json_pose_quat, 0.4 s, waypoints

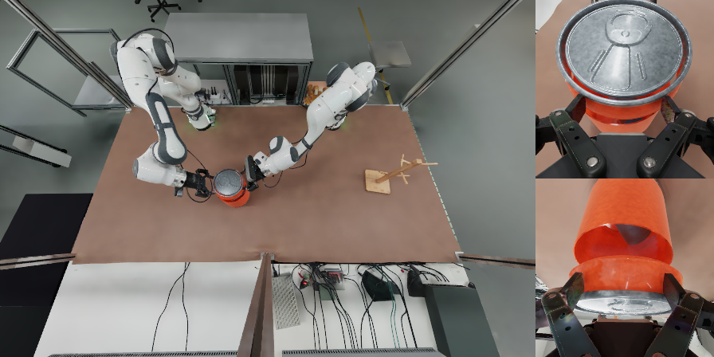R 603 -279 248, -6 58 -81, -98 -17 -5, 83. L 575 -132 233, 15 -75 -64, -98 -19 -1, 84. Camera 856 24 1067, -34 -1 -94, 0 100 -1
{"right": {"position": [0.603, -0.279, 0.248], "rotation": [0.214, -0.734, 0.605, 0.221], "gripper": 0.083}, "left": {"position": [0.575, -0.132, 0.233], "rotation": [0.266, 0.697, -0.580, 0.328], "gripper": 0.084}}

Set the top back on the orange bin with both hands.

{"right": {"position": [0.610, -0.275, 0.222], "rotation": [0.191, -0.735, 0.609, 0.229], "gripper": 0.084}, "left": {"position": [0.585, -0.138, 0.219], "rotation": [0.269, 0.697, -0.580, 0.325]}}
